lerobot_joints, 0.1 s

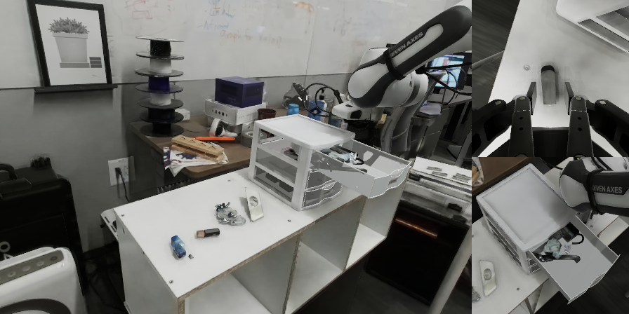R joints -21 43 1 -90 -1 133 -136, 654 -247 28, 0 0 -100, 90 43 0, 36. Camera 272 515 393, 70 -59 -40, -61 -79 7
{"j1.pos": -21.3, "j2.pos": 42.9, "j3.pos": 0.6, "j4.pos": -90.2, "j5.pos": -1.5, "j6.pos": 132.7, "j7.pos": -136.2, "grip.pos": 41}

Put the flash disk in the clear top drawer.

{"j1.pos": -21.9, "j2.pos": 43.1, "j3.pos": 1.2, "j4.pos": -89.9, "j5.pos": -2.2, "j6.pos": 132.9, "j7.pos": -136.5, "grip.pos": 41}
